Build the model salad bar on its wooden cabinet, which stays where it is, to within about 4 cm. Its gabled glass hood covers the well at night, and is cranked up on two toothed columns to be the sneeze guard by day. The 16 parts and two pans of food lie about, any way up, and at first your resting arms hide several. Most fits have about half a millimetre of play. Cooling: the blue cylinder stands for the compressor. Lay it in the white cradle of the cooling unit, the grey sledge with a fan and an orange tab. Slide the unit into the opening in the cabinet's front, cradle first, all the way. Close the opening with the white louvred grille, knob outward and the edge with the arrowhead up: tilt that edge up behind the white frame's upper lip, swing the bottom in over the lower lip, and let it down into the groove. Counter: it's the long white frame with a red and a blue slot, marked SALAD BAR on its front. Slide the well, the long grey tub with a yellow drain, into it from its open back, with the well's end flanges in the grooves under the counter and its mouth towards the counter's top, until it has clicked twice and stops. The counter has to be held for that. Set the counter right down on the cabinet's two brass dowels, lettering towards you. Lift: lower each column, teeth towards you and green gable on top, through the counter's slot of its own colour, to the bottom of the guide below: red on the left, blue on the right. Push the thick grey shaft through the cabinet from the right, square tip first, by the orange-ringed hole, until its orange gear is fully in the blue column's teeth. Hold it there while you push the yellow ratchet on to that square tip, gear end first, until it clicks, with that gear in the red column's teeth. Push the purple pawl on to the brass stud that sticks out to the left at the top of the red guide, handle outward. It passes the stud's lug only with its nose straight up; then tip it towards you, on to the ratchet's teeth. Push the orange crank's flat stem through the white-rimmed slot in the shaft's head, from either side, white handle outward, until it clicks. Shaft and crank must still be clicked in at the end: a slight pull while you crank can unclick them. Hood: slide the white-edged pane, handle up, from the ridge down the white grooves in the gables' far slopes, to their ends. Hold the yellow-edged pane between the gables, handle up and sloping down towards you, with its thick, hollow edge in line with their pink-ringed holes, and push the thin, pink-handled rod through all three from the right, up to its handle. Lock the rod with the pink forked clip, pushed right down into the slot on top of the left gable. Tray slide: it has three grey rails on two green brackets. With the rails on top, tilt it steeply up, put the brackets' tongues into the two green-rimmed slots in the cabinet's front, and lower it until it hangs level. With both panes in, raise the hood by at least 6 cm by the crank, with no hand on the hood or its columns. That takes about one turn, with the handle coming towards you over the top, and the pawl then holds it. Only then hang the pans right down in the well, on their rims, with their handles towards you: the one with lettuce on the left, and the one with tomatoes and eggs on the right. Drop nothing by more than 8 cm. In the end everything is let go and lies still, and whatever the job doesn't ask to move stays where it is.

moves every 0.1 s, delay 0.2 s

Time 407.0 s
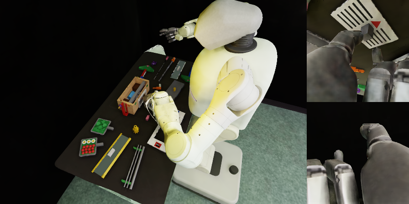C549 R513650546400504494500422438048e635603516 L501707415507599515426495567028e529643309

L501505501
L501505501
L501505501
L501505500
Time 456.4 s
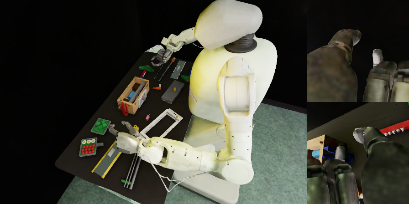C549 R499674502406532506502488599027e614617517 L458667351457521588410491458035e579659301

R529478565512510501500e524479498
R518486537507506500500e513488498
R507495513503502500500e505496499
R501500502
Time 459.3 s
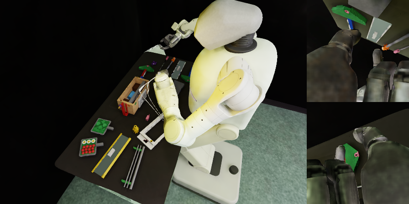C549 R513664538409526532523468592027e629607517 L529687456545582536452488587035e528656335

L508518493491508511500e488488508
L504513493493506508500e492492506
L502508496496504504500e496495503
L500503499e498498501
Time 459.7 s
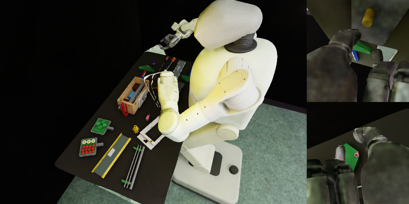C549 R513664538409526532523468592027e629607517 L534696454533593516468495594035e522651339

hold
hold
hold
hold
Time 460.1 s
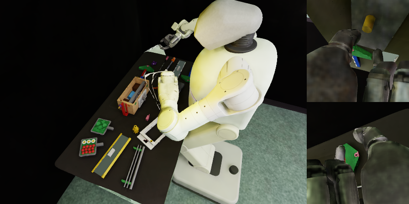C549 R513664538409526532523468592027e629607517 L535697453532594513470497595035e521650340

L501505500500500500496
L502509500
L503510499
L503509499
L502508500
L502507500
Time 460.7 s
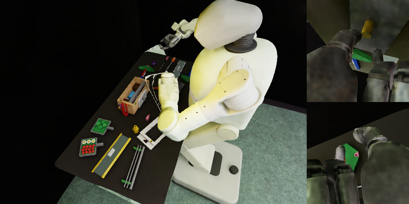C549 R513664538409526532523468592027e629607517 L535700453531594513470497595033e522650340

L502507500
L502504500e496496501
L502503500e495495501
L500504500
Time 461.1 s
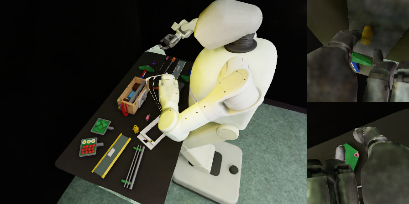C549 R513664538409526532523468592027e629607517 L536703453532594513470497595033e522651340

L501505500
L502504501
L502504501
L501504500
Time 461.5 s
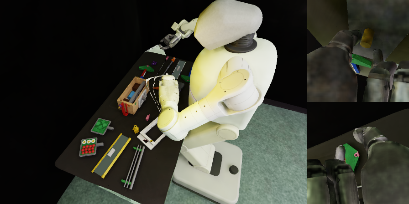C549 R513664538409526532523468592027e629607517 L536705453531594513470497595033e522650341

L501504500
L502504500
L502503501
L502503501e497497502
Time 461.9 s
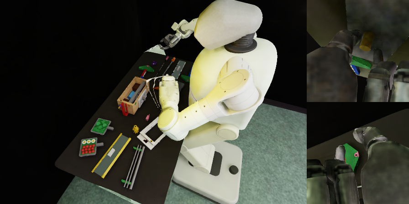C549 R513664538409526532523468592027e629607517 L537706453531594513470497595033e522650341

L502504500e497496502
L500502500
L501501501500500500487
L502501502500500500487
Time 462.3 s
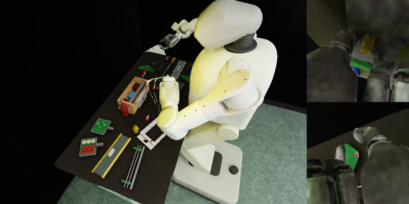C549 R513664538409526532523468592027e629607517 L537707453531594513470497595033e521650342

L503501502
L502500501500499500489
L500500500500499500488
L500501500500500500494
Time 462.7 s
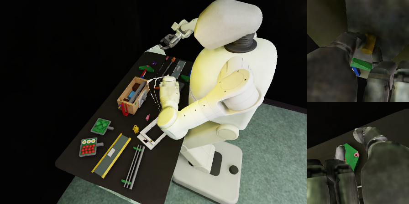C549 R513664538409526532523468592027e629607517 L538708454531594513470497595016e521650342

L500501500500500500494
L500500500500500500494
L500500499
L500501499
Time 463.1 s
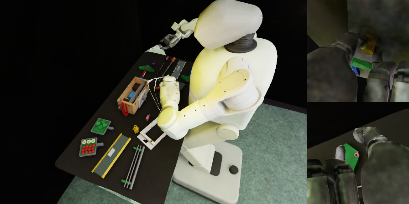C549 R513664538409526532523468592027e629607517 L538708454531594513470497595014e521650342

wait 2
L501497500
L501493500
L500483500
L499476500
L499485500
L499496500
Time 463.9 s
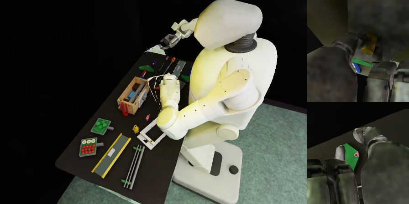C549 R513664538409526532523468592027e629607517 L538703454531594513470497595014e521649342

hold
hold
L500499496500499499490e501501495
L498496485501496495490e505504480
L496492470503493491490e512506461
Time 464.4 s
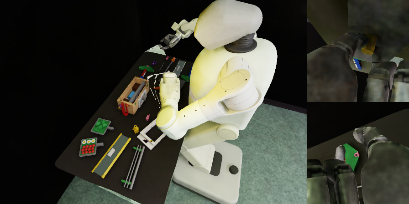C549 R513664538409526532523468592027e629607517 L538700454531594513470497595014e521649340

L494489457503490490490e518505446
L493487448503489491490e523499439
L494485443502489493490e526492437
L498484444500491495490e526484441
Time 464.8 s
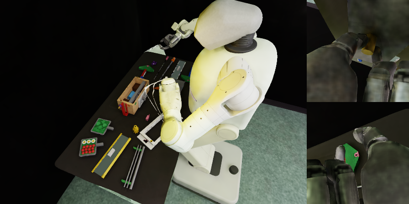C549 R513664538409526532523468592027e629607517 L536696440540589521459497591014e526650324

L501485450499493497490e523480451
L502488461499496498490e518481463
L502493477e510487479
L502498492e504494492
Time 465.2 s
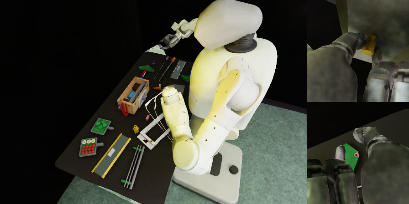C549 R513664538409526532523468592027e629607517 L536689418543586527448499585014e536644302

hold
hold
hold
hold
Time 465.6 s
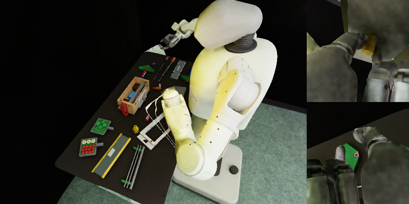C549 R513664538409526532523468592027e629607517 L537688414544586527448500585014e539641297

L497502495500499500490e503497495
L491509480501498501490e510490485
L485517460502499502490e518478473
L484522441501502504490e521466467
L488523427499507506490e519455468
L496520420496513508490e513448473
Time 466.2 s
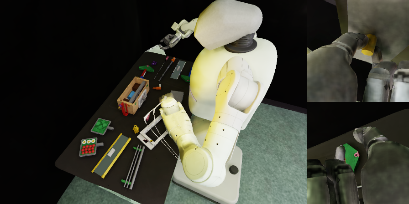C549 R513664538409526532523468592027e629607517 L532692403541586530447496585014e543634290

L504515420494519508490e505446482
L509509428493522506490e498450491
L508504443494520504490e495461497
L504501466496513503490e496477500
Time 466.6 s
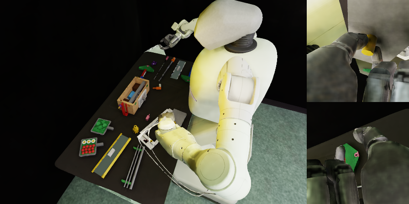C549 R513664538409526532523468592027e629607517 L532699370537592516468496595014e548615280

L502500487499505501490e497491501
L502500497
hold
hold
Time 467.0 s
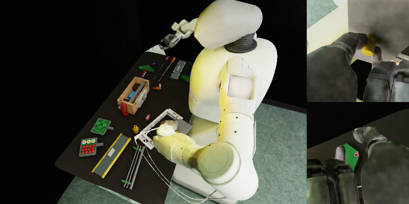C549 R513664538409526532523468592027e629607517 L533700358535593507483499599014e546605279

hold
R496504489499497499500e497503500
R483516460499490498500e487513502
R469526422500480497500e474524502
R461528390502471498500e460530501
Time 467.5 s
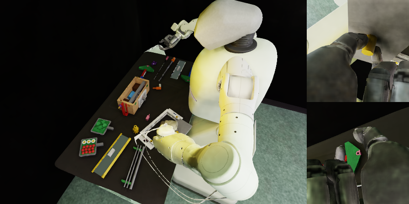C549 R511666534408527528519469593027e626609517 L533700358536593507483499599014e546605279

R462523369504466499500e450530498
R470514360508463501500e443525493
R482505365510462504500e441518489
R493499384511466505500e446511487
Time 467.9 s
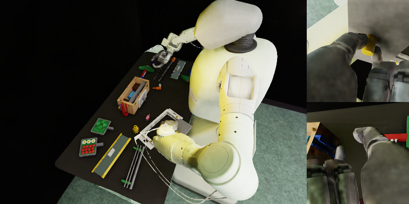C549 R496677485405530487476463590027e610620517 L533700358536593507483499599014e546605279

R501497412510474505500e457505487
R503498449507484504500e474501491
R501499481503494502500e490500496
R500500496
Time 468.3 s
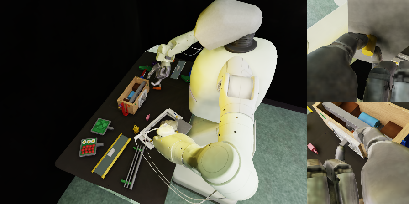C549 R494677442417528452445449565027e590624512 L533700358536593507483499599014e546605279

hold
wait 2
R501503493501498500500e495501498
R503510473504492501500e484504492
R506519450508484504500e469507484
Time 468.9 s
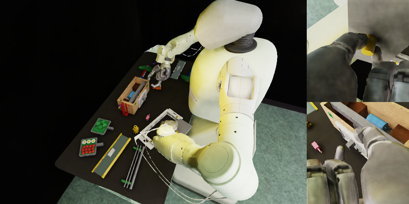C549 R494677438419529450443447562027e586625511 L533700358536593507483499599014e546605279

R511525433510478506500e459507476
R516525426512474508500e455506469
R520524427513473509500e456504465
R522521436512475509500e462502465
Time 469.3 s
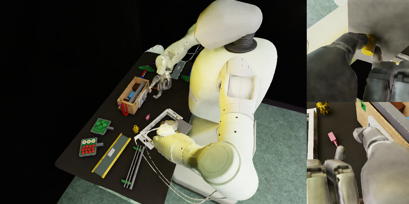C549 R498686416432531434434436539027e574627503 L533700358536593507483499599014e546605279

R520517451509480509500e471500471
R513510471506487506500e483499481
R504503489502495502500e493499492
hold
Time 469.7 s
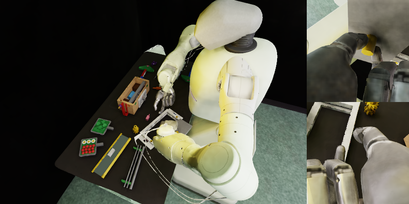C549 R507694392451535420436424506027e560628491 L533700358536593507483499599014e546605279

hold
hold
hold
R500500500500500500472
R500500500500500500472
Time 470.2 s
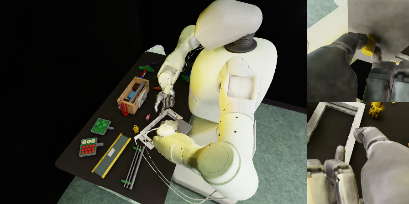C549 R507695390453535419436423504027e559627489 L533700358536593507483499599014e546605279

R500500500500500500494
hold
hold
hold
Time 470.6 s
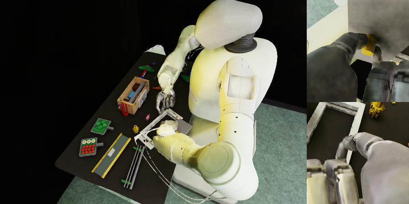C549 R507695390453535419436423504000e559628489 L533700358536593507483499599014e546605279

R500502500
R500503500
R500503500
R500503500e492486497
R500504500e490483496
R499503501
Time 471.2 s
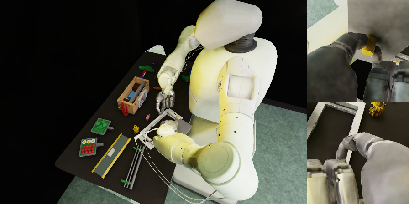C549 R508696390453535419436423504000e559627489 L533700358536593507483499599014e546605279

R500503500
R500503500
R500503500e494492496
R499504500e493490496
